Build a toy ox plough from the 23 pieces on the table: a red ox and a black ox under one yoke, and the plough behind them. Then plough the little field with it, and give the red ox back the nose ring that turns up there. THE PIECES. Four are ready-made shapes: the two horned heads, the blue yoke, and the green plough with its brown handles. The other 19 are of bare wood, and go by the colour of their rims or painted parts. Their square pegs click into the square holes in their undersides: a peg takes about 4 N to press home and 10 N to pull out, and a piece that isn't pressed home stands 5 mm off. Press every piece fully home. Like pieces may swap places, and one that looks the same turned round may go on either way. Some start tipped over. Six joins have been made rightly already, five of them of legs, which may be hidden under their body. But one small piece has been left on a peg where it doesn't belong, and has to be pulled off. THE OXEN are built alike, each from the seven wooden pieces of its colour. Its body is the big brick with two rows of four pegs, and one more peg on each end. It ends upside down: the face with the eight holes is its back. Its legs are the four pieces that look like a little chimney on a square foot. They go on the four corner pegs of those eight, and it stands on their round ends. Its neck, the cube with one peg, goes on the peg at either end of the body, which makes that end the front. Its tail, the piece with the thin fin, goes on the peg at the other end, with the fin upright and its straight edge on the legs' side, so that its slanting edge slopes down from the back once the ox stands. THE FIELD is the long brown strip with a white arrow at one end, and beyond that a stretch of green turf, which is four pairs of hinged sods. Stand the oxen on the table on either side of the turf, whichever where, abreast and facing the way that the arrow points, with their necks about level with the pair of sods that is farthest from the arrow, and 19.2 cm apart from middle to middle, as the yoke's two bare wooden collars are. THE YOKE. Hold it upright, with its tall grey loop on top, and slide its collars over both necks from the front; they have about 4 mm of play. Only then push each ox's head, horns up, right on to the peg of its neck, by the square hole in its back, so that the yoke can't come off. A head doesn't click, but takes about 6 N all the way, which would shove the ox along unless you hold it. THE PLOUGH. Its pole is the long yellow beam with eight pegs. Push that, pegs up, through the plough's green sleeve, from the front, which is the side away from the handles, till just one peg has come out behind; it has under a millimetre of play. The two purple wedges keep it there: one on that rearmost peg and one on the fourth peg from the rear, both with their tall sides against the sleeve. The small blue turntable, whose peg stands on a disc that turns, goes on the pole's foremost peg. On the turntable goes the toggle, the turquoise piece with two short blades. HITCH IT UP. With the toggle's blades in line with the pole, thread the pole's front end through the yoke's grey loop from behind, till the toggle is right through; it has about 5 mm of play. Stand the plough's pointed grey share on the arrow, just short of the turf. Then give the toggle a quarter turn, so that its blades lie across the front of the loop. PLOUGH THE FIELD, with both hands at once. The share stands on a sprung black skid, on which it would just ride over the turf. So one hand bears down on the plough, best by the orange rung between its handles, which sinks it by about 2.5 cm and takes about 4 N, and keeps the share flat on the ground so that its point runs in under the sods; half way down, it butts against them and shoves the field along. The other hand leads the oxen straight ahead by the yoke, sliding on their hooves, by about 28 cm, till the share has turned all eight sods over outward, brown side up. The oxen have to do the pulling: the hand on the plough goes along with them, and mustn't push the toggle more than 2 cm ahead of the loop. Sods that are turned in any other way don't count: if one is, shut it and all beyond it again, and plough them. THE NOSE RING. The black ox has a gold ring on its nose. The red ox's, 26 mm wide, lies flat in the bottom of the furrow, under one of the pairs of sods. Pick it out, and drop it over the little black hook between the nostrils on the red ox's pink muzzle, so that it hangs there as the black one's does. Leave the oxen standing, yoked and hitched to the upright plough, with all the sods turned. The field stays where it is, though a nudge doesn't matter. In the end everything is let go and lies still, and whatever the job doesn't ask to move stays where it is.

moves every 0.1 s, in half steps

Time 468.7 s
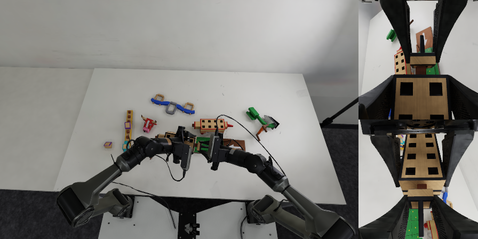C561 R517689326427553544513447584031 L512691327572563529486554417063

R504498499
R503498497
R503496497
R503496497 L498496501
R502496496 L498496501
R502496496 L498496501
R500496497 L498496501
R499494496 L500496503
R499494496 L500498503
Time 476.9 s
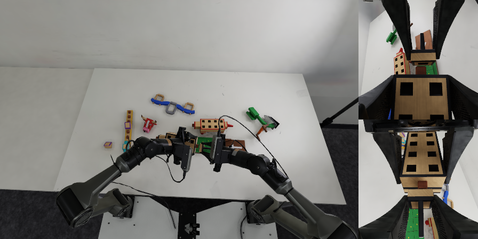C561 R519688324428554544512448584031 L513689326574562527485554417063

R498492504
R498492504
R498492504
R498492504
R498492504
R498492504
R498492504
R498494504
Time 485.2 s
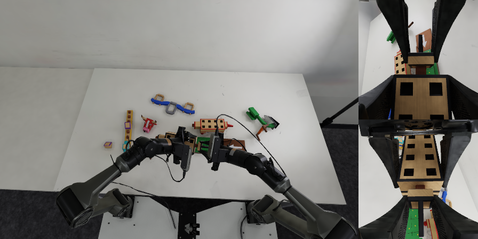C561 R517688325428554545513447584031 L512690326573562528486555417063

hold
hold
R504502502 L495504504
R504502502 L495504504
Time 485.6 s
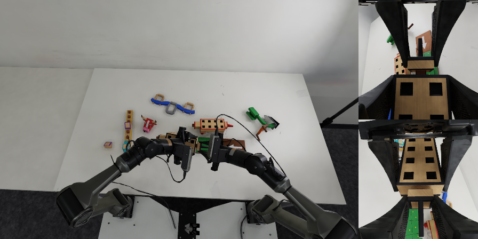C561 R517687325428553544513447584031 L513689326574562528485555418063

L497504503
L495504504
L495504504
L495502504
L497504503
L495504504
R497500500 L502500499499500498490
R492498499 L506494495
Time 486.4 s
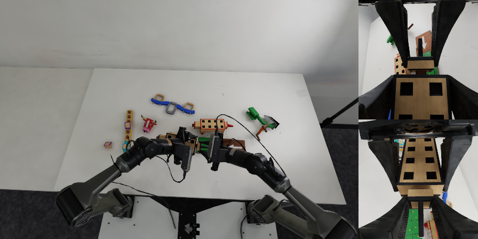C561 R517687325428553544513448584031 L513689326574562527485555418063

R487498500500500503490 L509492492496500495490
R484496503 L512488490496502493490
R483494501 L514486488498502494490
R480492501501500504490 L515486487498504494490
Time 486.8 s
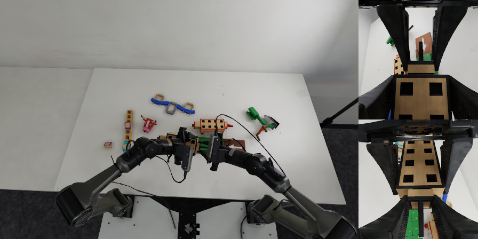C561 R516687324428553545514448584031 L514689325575561527486554417063

R484492500 L514488488498504494490
R486490502 L514488488499504496490
R484490500 L514488488499504496490
R486490499 L514488488498504494490
R486490499 L514488488498504494490
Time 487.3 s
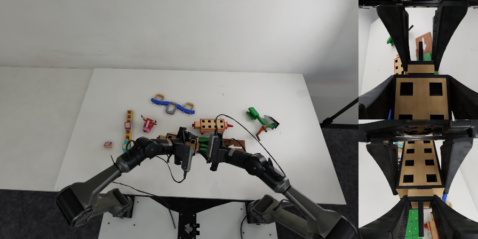C561 R516687325428553545514447584031 L513689325575561527486554417063

R486490499 L514488488499504496490
R486490499 L514488488499504496490
R486490499 L514488488498502494490
R486490499 L514488488498502494490
R486490499 L514488488498504494490
R493492501501498502490 L505496496502502499490
R497494503 L497502503501500502490
R498494501503500500490 L495504504
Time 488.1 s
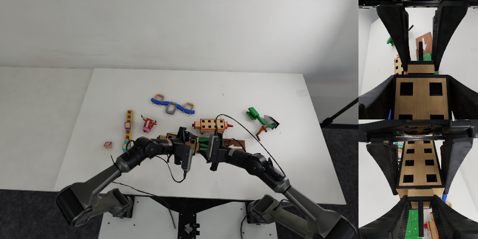C561 R516687325428553545514447584031 L513689325575561527486554417063

R501496502 L489508506501498504490
R504500502502502499490 L486510509502498506490
R505504503 L485514510504498507490
R507504502502500496490 L482516513504498507490
R506504501 L483514511504498507490
R506504501 L483514511504498507490
R503504500 L489512506502498506490
R500502500 L493508504501500504490
R497502500499500498490 L494504502
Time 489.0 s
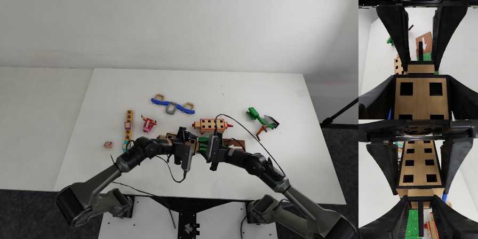C561 R516687325428553545513447584031 L513689325574561527486554417063

L493506504
L494506505
L494506505
L494504502
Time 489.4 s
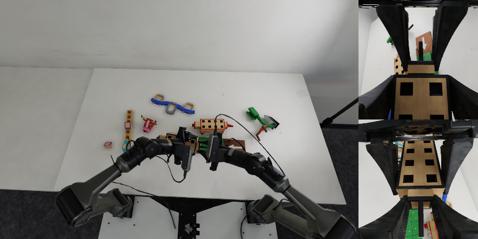C561 R516687325428553545513447584031 L513689325574561527486554417063

L494504502
L494506505
L494506502
L494506502
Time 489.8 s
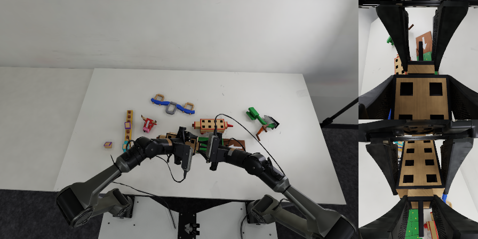C561 R516687325428553545513447584031 L513689326574561527486554417063

L494506502
L494506502
L494506502
L494506502
L494504502
R500500500500500500530 L495504504
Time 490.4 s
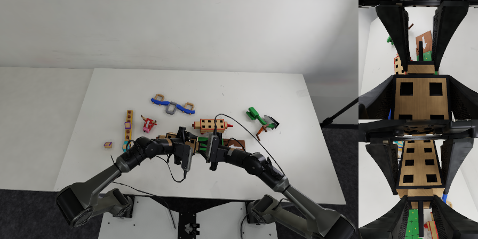C561 R516687325428554545513448584033 L513689326574562528486554417063

R500500500501500502530 L497504503
R502500499501500502524 L497502503
R502498499503500500505 L498500504
L498500504
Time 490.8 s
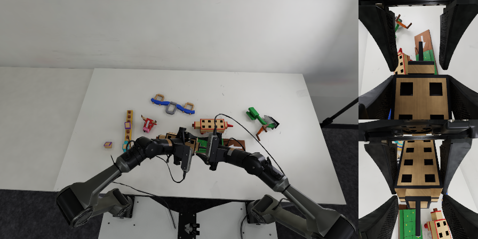C561 R516687325428554545513448584059 L513690325573563527484554417063

L498500504
L499500506
L498498507
L498500507
L497500505
L498498507
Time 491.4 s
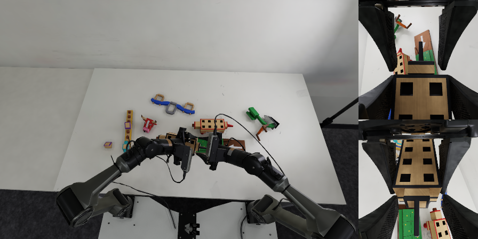C561 R516687325429554545514447584059 L513690325573563527484554417063

L498500507
L498498507
L498498507
L498498507
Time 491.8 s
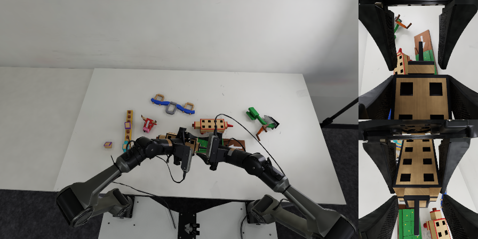C561 R516687325429553545514447584059 L513690325573563527484554417063

L498498507
L498498507
L498498507
L498500504
hold
R519488489
R540474477497500500500
R555490488488504495500
R558514504481508490500
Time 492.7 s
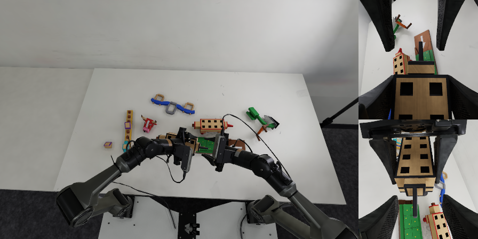C561 R522685324430555546516449585059 L513690325573563527484554417063

R553536526475512489500
R548546538474516490500
R535544539474514493500
R536550540471514496500
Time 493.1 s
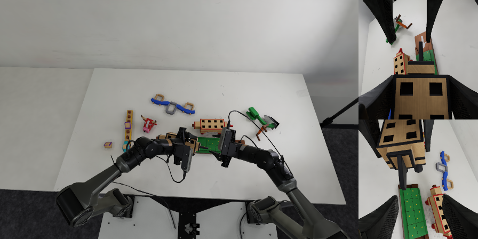C561 R531691330438563546522458588059 L513689325573562527484554418063

R542552541468516496500
R539546535470514499500
R540542529472512500500 L527514504489498499490
R540540526471512503500 L554526505479496499490
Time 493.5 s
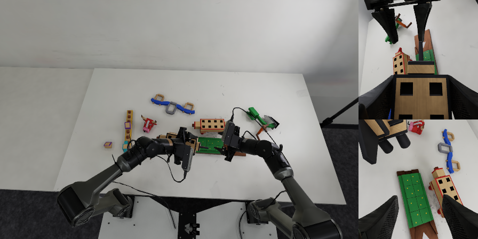C561 R539700336443571541530471591059 L514691326573564526485552416063

R541542528471514503500 L575532508472494500490
R527528517480508504500 L558518501477496498490
R528526515480508507500 L557522500479496499490
R534530516476510509500 L564530499476494502490
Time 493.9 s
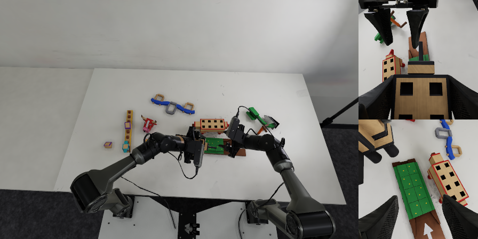C561 R545705340446575538538481591059 L524697328571568520486541410063

R542536520472514510500 L576538497470494501490
R529526513478508508500 L554528497477496501490
R529522510481508511500 L550532492480496504490
R533524509479510512500 L557538487475496505490
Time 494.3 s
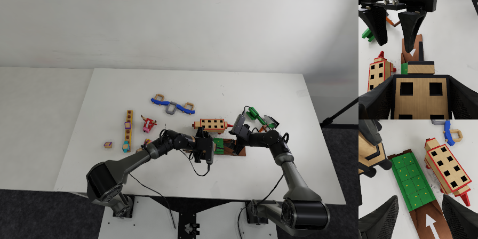C561 R552710343446577534545492589059 L533703328569571514489530405063

R543528511476512515500 L567548483471496506490
R529520507482508513500 L547538484478498505490
R528518505483508514500 L544540481480496507490
R534518506480510517500 L549544478477496506490
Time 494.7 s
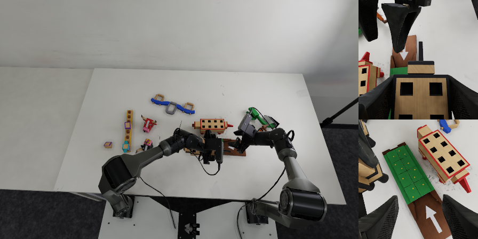C561 R559714344445578531552503585059 L542711328565575508491519402063

R543522508478514521500 L558554476475494508490
R529514504483508517500 L539542478480498507490
R528514503486508517500 L533542478482498507490
R531512503485510520500 L529538479484498506490
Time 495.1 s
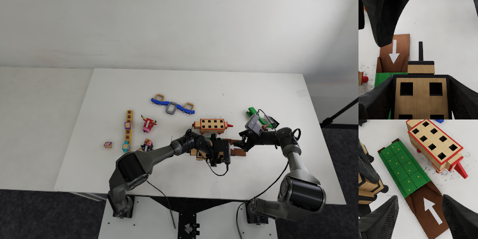C561 R566718345442576528558514580059 L548720326562579503493509401063

R534514503485512520500 L531538477485498504490
R528510503487510519500 L526534478487498503490
R516504500492504515500 L520518483490498500490
R503498500496500511500 L515514487492498499490
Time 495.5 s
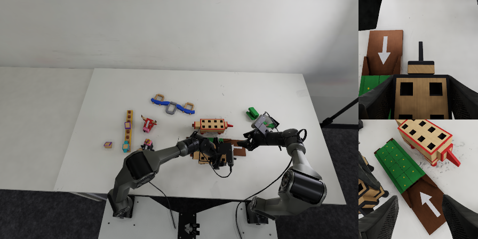C561 R571720346439574528562522575059 L551727324559581500494504400063

R497496500496498508500 L512510490493498498490
R494496499498496507500 L511512491
R494496499498498507500 L509512490
R494496499498498507500 L507514489
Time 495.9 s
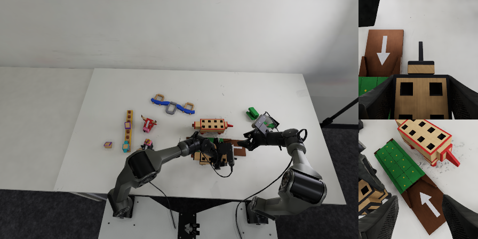C561 R571720346439574528562522575059 L552729325560580500495503400063

R496496498498498507500 L505516488
R494496499498498507500 L504518486
R494496499498498507500 L504512486
R494496499498498507500 L503506487
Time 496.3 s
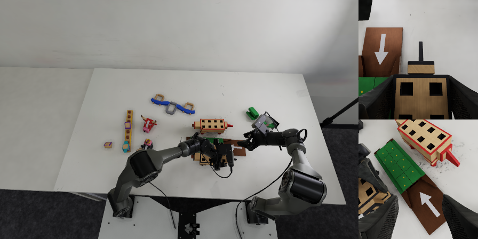C561 R571720346439574528562522575059 L552732325560580500495503400063

R494496499498498507500 L503502487
R494496499498498507500 L503500487
R496498498498498507500 L503500487
L503500487
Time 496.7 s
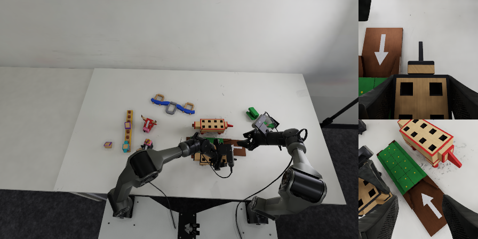C561 R570720346437573527561525575059 L552732325560580500495503400063

L503500487
L501500489
L501500489
L501500489
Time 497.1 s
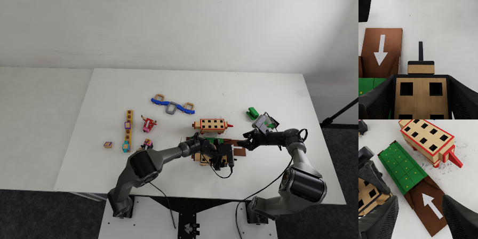C561 R570720346436572527561525575059 L553732324560580499495503400063

L500500490
L500500490
L500500490
L501500492
L501500492
L501500492
L501500492
L501500492
L499500493
L501500494
L501500494
L501500494
L501500494
L501500494
L501500494
L501500494
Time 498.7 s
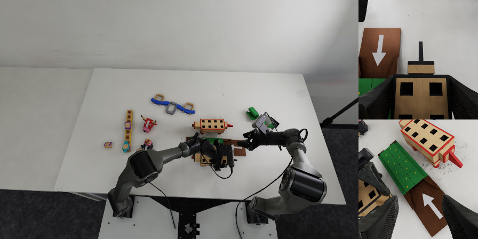C561 R570720346436572527561525575059 L553732324560580499495502400063

L499500496
hold
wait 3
L497504497
L496508493
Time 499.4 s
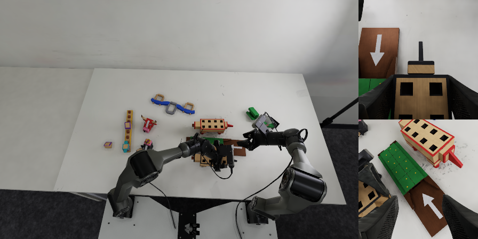C561 R570720346436572527561525575059 L552732323560580498495501400063

L495512491
L499512496
L501512502
L503506503
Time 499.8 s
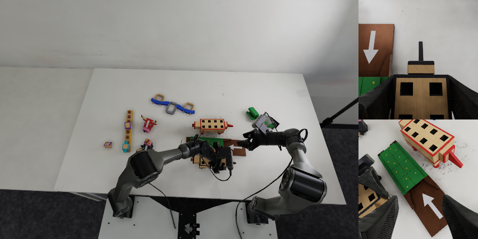C561 R570720346436572527561525575059 L552734321560580497494500400063

L501504504
L501502504
L501502504
L501502504
L501502504
L501502504
L501502504
L502502506
L501502504
L501500504
L501502504
L501502504
L501502504
L501500502
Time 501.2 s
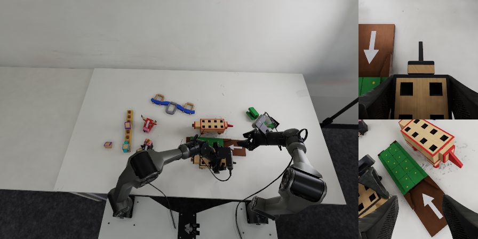C561 R570720346436572527561525575059 L552735321560580497494501400063

L499500498
L499500498500500500530
L499500498500500500530
L499500498498500501524
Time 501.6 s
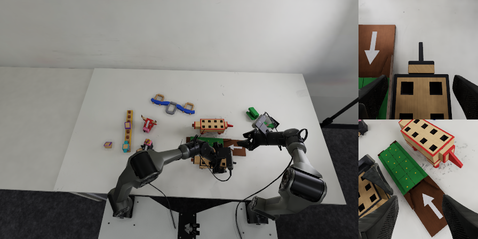C561 R570720346436572527561525575059 L552735321561580498495501400090

L499502498498502501505
hold
hold
hold
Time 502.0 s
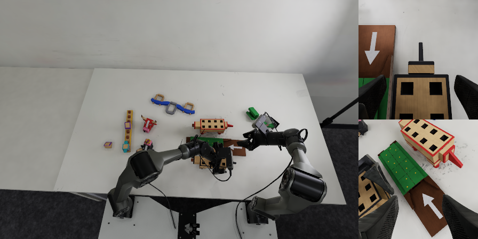C561 R570720346436572527561525575059 L552734321561579498494501400092

hold
hold
hold
hold
hold
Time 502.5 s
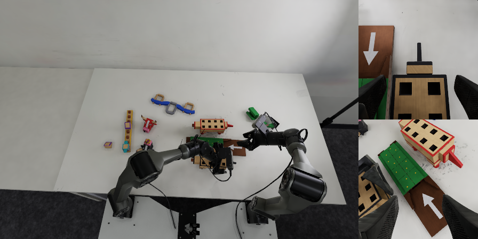C561 R570720346436572527561525575059 L552734321560580497494501400092

hold
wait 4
L487472500
L477444501
L470420501
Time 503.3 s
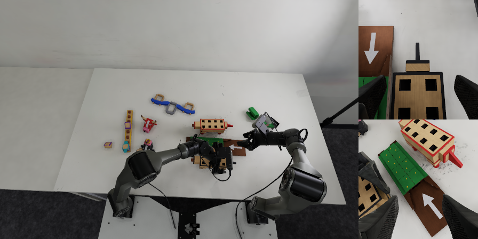C561 R570720346436572527561525575059 L551731320560580496493500400092

L467408507502498499500
L465412527505488496491
L465418545508480494491
L464446566506472495500
